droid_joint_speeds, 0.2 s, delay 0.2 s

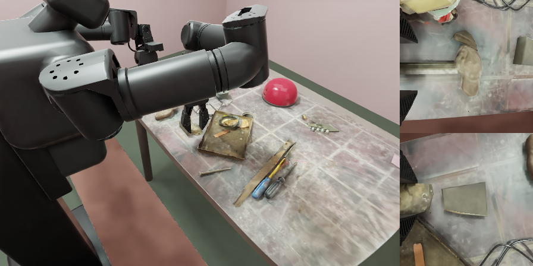R joints -105 -28 108 -110 -116 71 -18, 341 -70 77, 0 0 -100, 97 -24 0, 41. L joints -25 70 -31 -126 4 44 -81, 342 239 69, -8 -34 -94, -100 2 7, 61. Camera -67 -641 707, 44 58 -68, 80 -60 0

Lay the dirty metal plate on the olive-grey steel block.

[0.01, 0.34, -0.01, 0.30, -0.11, -0.03, -0.01, 0.74, 0.00, 0.00, 0.00, 0.00, 0.00, 0.00, 0.00, 0.44]
